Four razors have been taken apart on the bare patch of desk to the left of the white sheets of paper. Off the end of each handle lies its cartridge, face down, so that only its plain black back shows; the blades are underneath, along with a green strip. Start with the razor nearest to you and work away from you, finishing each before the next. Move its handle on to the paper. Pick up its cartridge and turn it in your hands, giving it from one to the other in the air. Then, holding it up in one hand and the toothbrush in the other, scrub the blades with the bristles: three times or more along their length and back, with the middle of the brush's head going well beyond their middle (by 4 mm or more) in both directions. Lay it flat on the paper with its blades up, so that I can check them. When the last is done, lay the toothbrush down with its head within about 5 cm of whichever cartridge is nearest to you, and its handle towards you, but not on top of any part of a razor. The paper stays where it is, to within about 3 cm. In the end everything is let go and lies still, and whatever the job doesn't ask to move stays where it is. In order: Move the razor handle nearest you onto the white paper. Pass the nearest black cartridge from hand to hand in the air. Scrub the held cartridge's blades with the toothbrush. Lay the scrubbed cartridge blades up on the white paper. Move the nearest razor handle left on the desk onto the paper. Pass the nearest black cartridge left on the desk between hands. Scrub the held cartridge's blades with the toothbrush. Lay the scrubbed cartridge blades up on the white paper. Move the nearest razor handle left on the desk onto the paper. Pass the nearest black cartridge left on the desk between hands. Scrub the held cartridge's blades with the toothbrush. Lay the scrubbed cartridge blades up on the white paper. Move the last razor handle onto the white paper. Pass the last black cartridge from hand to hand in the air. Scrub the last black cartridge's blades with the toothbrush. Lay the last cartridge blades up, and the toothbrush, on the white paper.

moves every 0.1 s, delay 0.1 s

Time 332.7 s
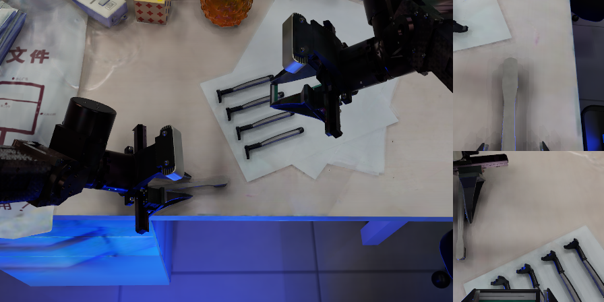C564 R527641340424565504506500600037 L497674319583556509511499401028

L500503502
L500502502
L500502502
L499501502
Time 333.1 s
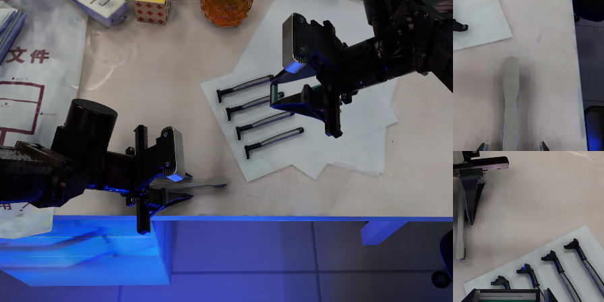C564 R527641340424565504506500600037 L497675319583555509511500401028

L499502502
L499502502
L499502502
L499501502
L499501502
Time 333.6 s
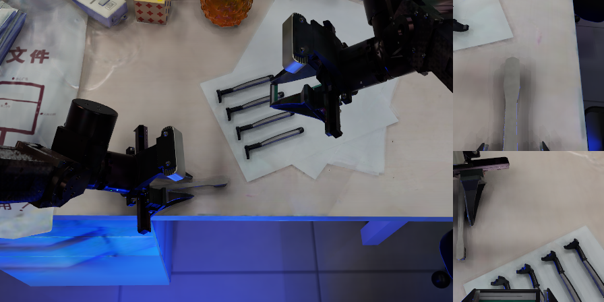C564 R527641340424565504506500600037 L497675319583555509512499401028

L499502501
hold
hold
L499501500499499501472
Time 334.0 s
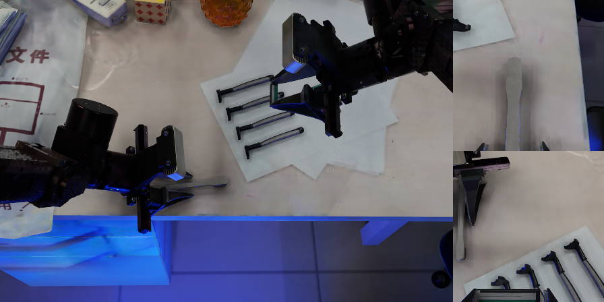C564 R527641340424565504506500600037 L497675319583555510512499401028

L500501500500499500472
L499501500500499501486
L499501500500500501491
L499501500500500501491
